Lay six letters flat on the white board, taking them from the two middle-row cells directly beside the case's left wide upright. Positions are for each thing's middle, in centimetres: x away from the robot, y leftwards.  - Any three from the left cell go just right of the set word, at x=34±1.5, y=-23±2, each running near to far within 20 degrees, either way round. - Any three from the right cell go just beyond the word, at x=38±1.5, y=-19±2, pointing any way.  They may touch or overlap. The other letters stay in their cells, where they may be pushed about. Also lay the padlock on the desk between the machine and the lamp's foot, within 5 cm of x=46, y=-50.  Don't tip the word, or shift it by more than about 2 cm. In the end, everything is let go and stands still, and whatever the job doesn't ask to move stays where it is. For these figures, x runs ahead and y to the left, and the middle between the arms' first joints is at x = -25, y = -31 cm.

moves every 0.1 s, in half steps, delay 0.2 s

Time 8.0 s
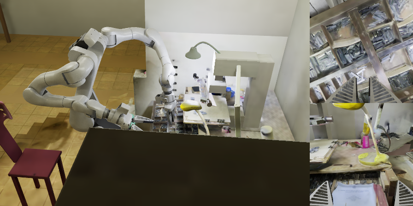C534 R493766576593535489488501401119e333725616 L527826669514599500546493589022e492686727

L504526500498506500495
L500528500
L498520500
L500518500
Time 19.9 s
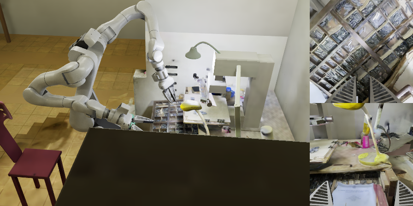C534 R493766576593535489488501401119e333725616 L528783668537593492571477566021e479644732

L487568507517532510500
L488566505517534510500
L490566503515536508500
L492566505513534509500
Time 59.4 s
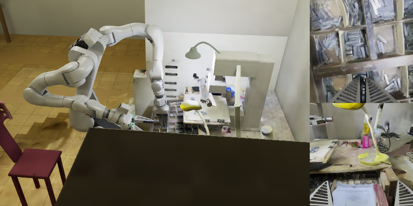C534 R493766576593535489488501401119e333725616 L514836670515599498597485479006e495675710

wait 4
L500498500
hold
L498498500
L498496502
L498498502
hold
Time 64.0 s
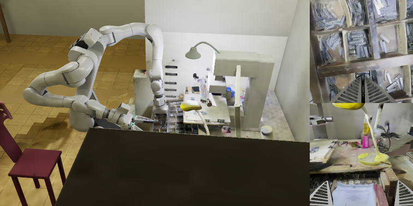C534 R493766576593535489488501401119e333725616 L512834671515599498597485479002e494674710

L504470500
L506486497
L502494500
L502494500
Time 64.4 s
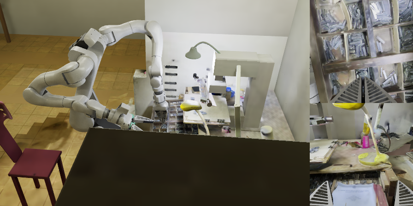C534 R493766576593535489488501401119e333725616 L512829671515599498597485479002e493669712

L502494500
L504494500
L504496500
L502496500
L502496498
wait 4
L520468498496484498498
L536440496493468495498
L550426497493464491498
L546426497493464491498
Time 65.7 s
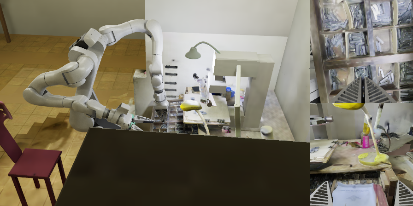C534 R493766576593535489488501401119e333725616 L514824670516599497598484487002e493667714

L540428498491464491498
L534432498491464491498
L526434499489464491498
L522436500487466491498
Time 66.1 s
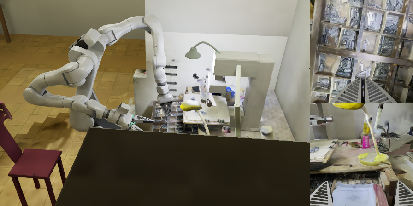C534 R493766576593535489488501401119e333725616 L522810669522598497597479515002e490661721

L518436498487466491498
L516436496485464490498
L515436494485466490498e475490551
L513436495485466492498e475492549
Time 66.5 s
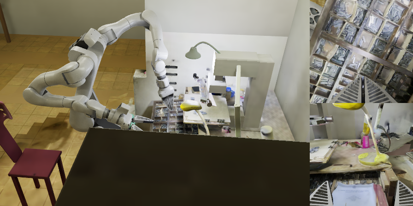C534 R493766576593535489488501401119e333725616 L525797669528596495588476540002e486656729

L510442499485464492498
L512440497485464490498
L515438494483466490498
L517438494483466490498
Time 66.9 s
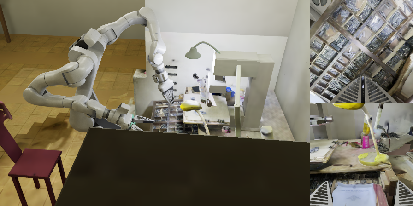C534 R493766576593535489488501401119e333725616 L527785669535593494574477563002e481654738

L522440496485464492498
L526442495485464492498
L534444494485464490498
L538448494487464489498
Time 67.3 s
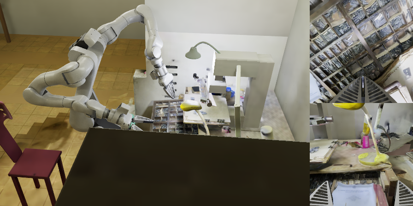C534 R493766576593535489488501401119e333725616 L530773669542591493554481582002e476651743

L553458492487466489498
L565466491489468489498
L546482495493478493498e507482473
L546498493495484494498e512484464
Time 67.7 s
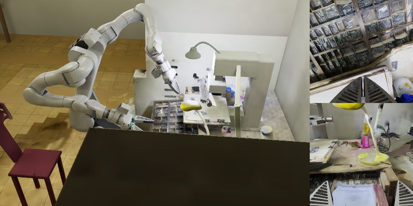C534 R493766576593535489488501401119e333725616 L539763667550587496531486594002e475649743

L565496491497484492498
L576500492497484494498
L546506495498490498498
L546510493498490496498
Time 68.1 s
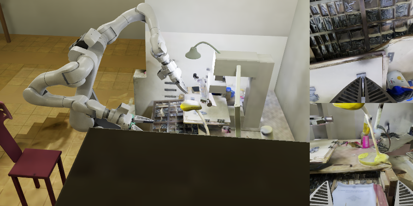C534 R493766576593535489488501401119e333725616 L550761666554584500518488598002e478647737

L559514492498488496498e519500454
L567516491498486496498e520500447
L558524494500490496498
L542536494
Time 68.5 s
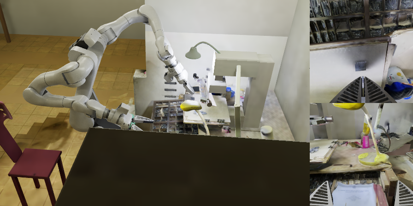C534 R493766576593535489488501401119e333725616 L561763665556583503510490599002e482649730

L522534498
L510524501
L506518501
L502516504
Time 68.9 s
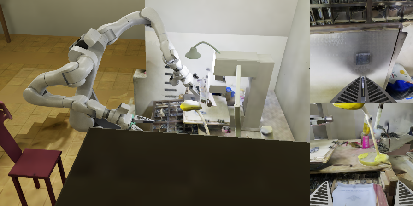C534 R493766576593535489488501401119e333725616 L569767664557582504507490599002e485651724

L500514504e501494488
L500508502500498498514e499490488
L504496498500500498505
hold
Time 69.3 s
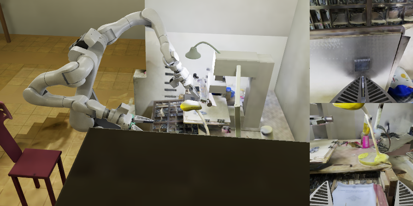C534 R493766576593535489488501401119e333725616 L569770664557582505506490599003e486652723

hold
L502502504500498500507
L502500502500498500507
L500492502
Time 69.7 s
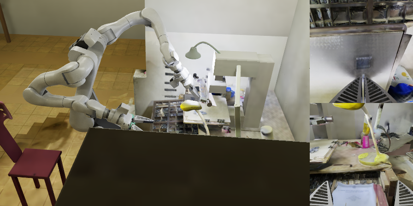C534 R493766576593535489488501401119e333725616 L569770664557582504507490599005e486651722

L498486502
L492468503500500498513
L486454502500500498513e479464508
L492466501500500500507e484472502
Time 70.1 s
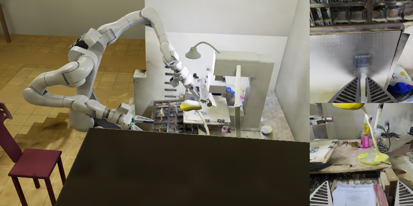C534 R493766576593535489488501401119e333725616 L569768664557582505506490599012e485650722

L502484500
hold
hold
hold
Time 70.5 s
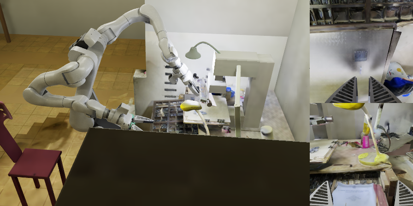C534 R493766576593535489488501401119e333725616 L567763665557582505506490599021e483646723

L470496503500506502500
L440494506500512504500
L429494510502514504500
L458494506502508502500
L459494508502508502500
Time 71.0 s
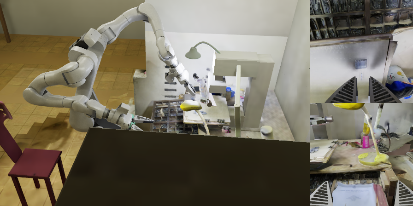C534 R493766576593535489488501401119e333725616 L559763665555583502511490599021e480644727

L441496512502512504500
L427494514503514506500
L457494509502508504500
L461504508504514504500
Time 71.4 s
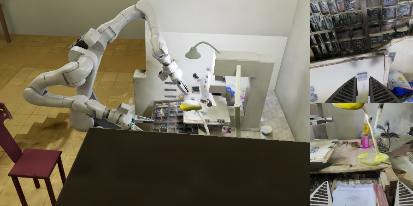C534 R493766576593535489488501401119e333725616 L548762666553585499519489597021e477642732

L443518510507524507500
L447516508507522507500e483490514
L458524506509524505500e492494505
L462536506511530507500
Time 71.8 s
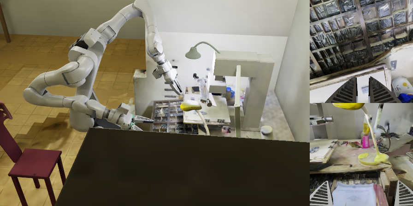C534 R493766576593535489488501401119e333725616 L538764668549587496532487594021e473640737

L462550506513534511500
L473554507515534508500
L479560508515534508500
L483564508515534510500
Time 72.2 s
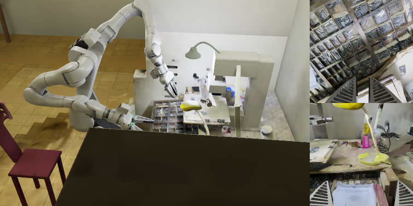C534 R493766576593535489488501401119e333725616 L531771668543590493552482584021e474640736

L487566507515534510500
L487568507515534508500e531532474
L487568507515532508500e533536472
L485568506515532510500
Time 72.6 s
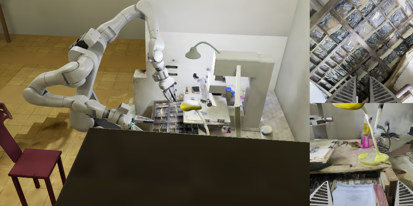C534 R493766576593535489488501401119e333725616 L529783668537593492572477566021e478643731

L486568503515534510500
L488566503515534508500
L488568503515534508500
L488568505515534510500
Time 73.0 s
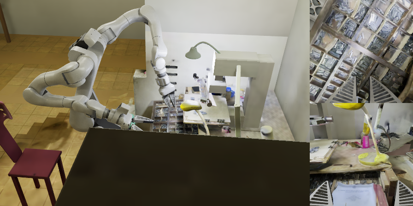C534 R493766576593535489488501401119e333725616 L527796669529595494587476544021e484649724

L491570507513534511500
L493570507511534511500e523544469
L492566505509532511500e519544474
L492558503507526509500
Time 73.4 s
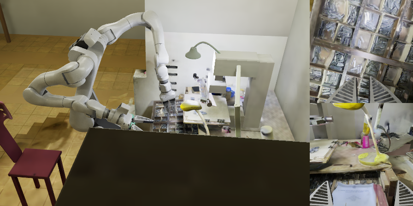C534 R493766576593535489488501401119e333725616 L526808669522597496596479519021e489655716

L494548503505522508500
L496528498502512504500
L498522498500510504500
L500524498500512504500
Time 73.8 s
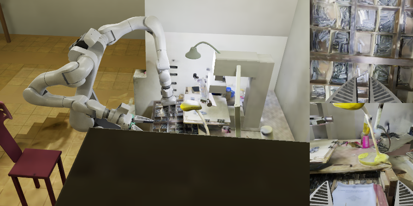C534 R493766576593535489488501401119e333725616 L525818670516599498599484501021e491662711

L498524500502510504500
L498520498502508504500
L498518498500508502500
L498518498500508502500
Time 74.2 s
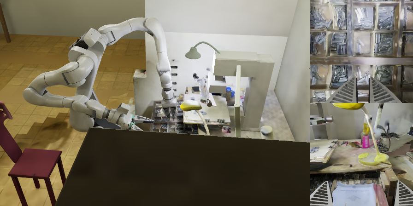C534 R493766576593535489488501401119e333725616 L526822670514599498599486494021e492664709

L496516500500508504500
L498516500500508502500
L498514500
L496510498
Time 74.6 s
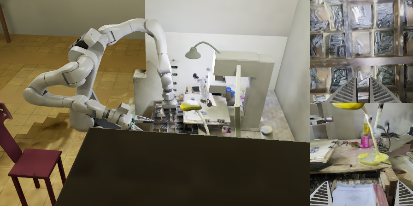C534 R493766576593535489488501401119e333725616 L526824670512599498599487488021e493665707

L498506498
L498504498
L496504498
L496504500
L498504500
L498504498
L496504498
L496504500
L496504500
L496504500
L496504498
L496504498
L498504500
hold
L498514498500502502478
L498524498502502504478
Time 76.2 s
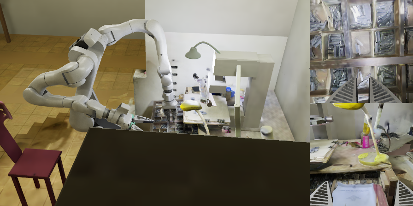C534 R493766576593535489488501401119e333725616 L526825670512599498598488487021e493666706

L500528500
L504530498500502504500
L502530498
L500526498
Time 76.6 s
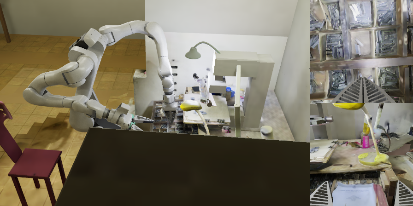C534 R493766576593535489488501401119e333725616 L526829669511599499598489486000e494669705

L498522500
L498514500
L498512500
L500512500
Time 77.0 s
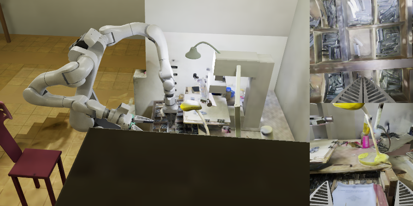C534 R493766576593535489488501401119e333725616 L527833669510600498599490486000e494673703

L500512500
L498512500
L498514500
L500512500
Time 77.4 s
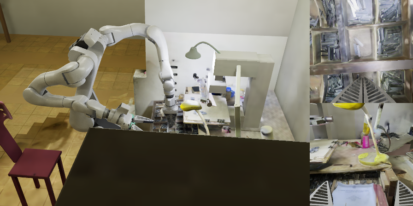C534 R493766576593535489488501401119e333725616 L527835669509600498599491486000e494675703

L500508498
L500506498
hold
hold
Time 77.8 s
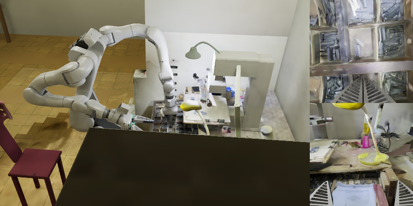C534 R493766576593535489488501401119e333725616 L527836669509600498599491486000e495676703

hold
hold
L500504500
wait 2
L500502500
hold
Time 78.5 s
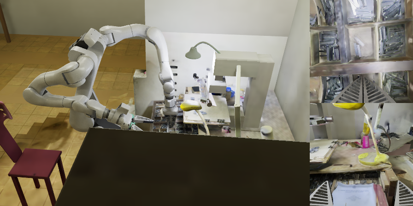C534 R493766576593535489488501401119e333725616 L527837669509600498599491486000e495676702

L500502500
hold
L502502504
L505502506
L507502507
L509500509
L511500511
L513500513
L516500516
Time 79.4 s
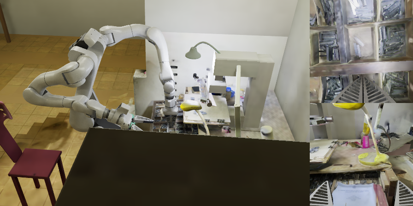C534 R493766576593535489488501401119e333725616 L527837669508600498599491486000e495677703

L516500516
L516500516
L516498516
L514498517
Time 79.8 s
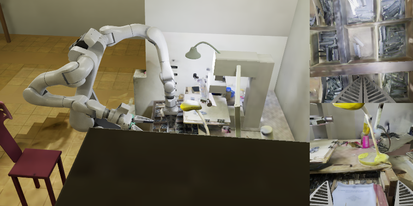C534 R493766576593535489488501401119e333725616 L527837669508600497599492485000e495677703

L514498515
L511498513
L509498513
L509498513
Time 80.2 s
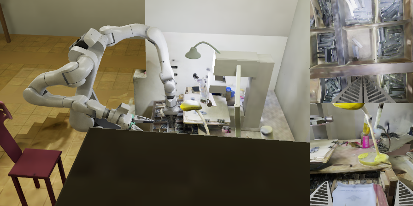C534 R493766576593535489488501401119e333725616 L528837670508600497599491485000e495676703

L507498511
L507492511
L505486512
L500474504
L498464496
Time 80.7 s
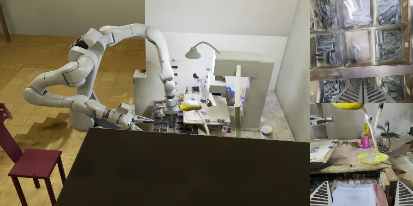C534 R493766576593535489488501401119e333725616 L528837671509600498599491485000e495676703

L497458494500498498500
L500456496500498496500
L500468498497484494523
L498478498495470494523
